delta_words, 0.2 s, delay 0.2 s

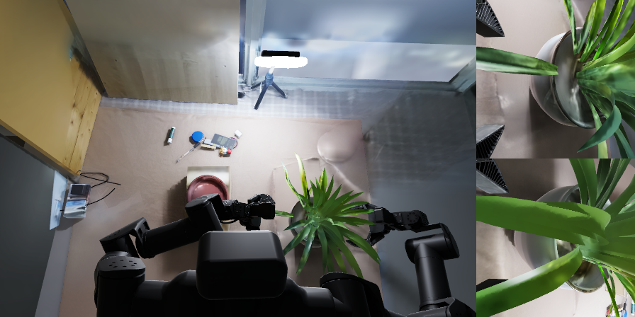R 383 1165 211, -73 68 4, 5 0 100, 108. L 142 1146 221, 70 72 0, -7 7 -100, 108. Camera 1245, 1 93 37, 100 -1 0

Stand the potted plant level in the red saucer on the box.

R right 0 open 1 L right 26 down 12 tipnear 2 tipright 1 close 1
